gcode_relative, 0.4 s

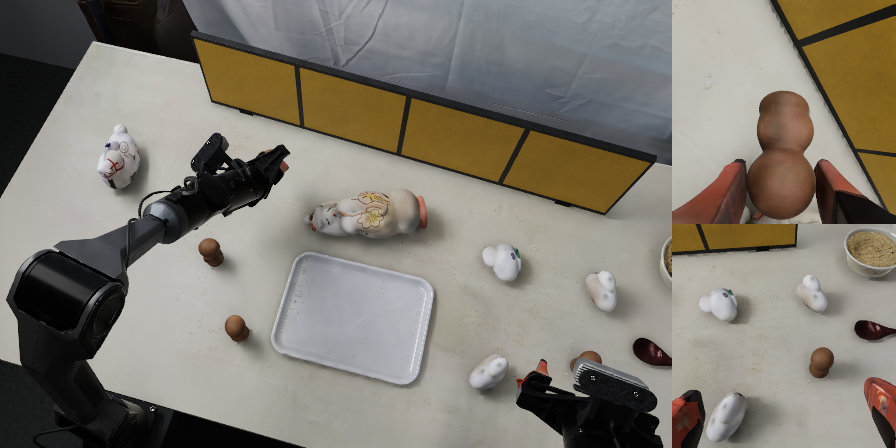R 203 -320 228, 74 -10 -66, -12 -99 2, 99. L 459 195 114, 69 -20 -70, 51 -55 66, 37. Camera -8 -48 985, 42 11 -90, 26 -97 0

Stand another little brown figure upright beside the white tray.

T1 G91 G1 X0.0 Y0.0 Z0.0 A0.0 B0.0 C0.0 S99.6
T2 G91 G1 X-46.4 Y3.6 Z-7.5 A-13.0 B15.6 C8.9 S31.6
